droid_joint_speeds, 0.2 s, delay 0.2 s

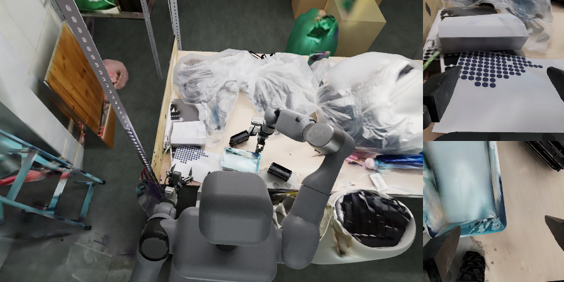R joints 60 69 -125 77 76 -22 -46, 562 -179 136, 2 10 -100, 99 -17 0, 88. L joints 100 -73 -31 -128 -12 11 0, 416 220 120, 95 -13 -28, -14 -99 -2, 88. Camera -125 46 1282, 52 3 -85, 7 -100 2

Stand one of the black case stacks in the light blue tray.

[-0.29, 0.31, 0.05, -0.61, -0.31, 0.61, -0.39, 0.00, 0.00, 0.00, 0.00, 0.00, 0.00, 0.00, 0.00, 0.00]
